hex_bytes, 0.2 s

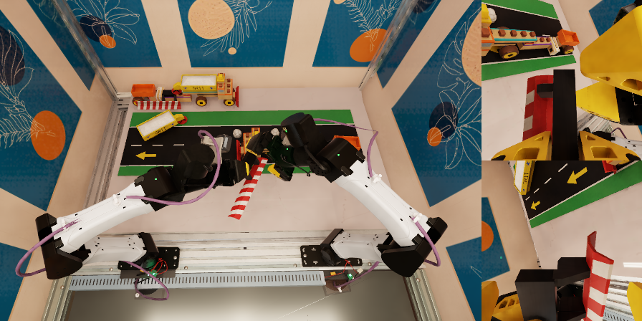R 57 651 384, -63 69 36, 65 72 -26, 92. L 5 650 353, 76 45 46, 63 -70 -35, 15. Camera 943, 0 87 50, 100 0 0

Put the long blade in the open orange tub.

800800800800800800001800800800800800800FFF
